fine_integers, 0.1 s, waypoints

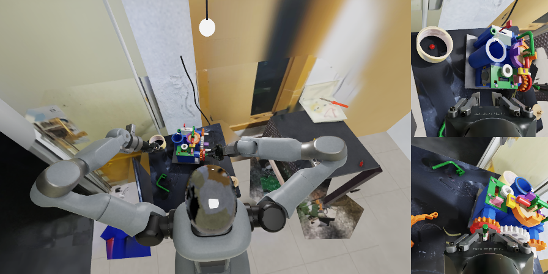R 423 -20 132, 31 65 -70, 89 5 44, 10. L 436 231 195, 22 -50 -84, -10 -87 49, 24. Camera -173 16 1247, 54 -3 -84, -8 -100 -2
42262,-2014,13202,-17039,-21420,-11288,1034,43639,23096,19504,26000,-576,3339,2436

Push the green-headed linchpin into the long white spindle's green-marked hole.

42137,-1988,13155,-17015,-21453,-11327,0,43636,23079,19522,25996,-574,3349,2498
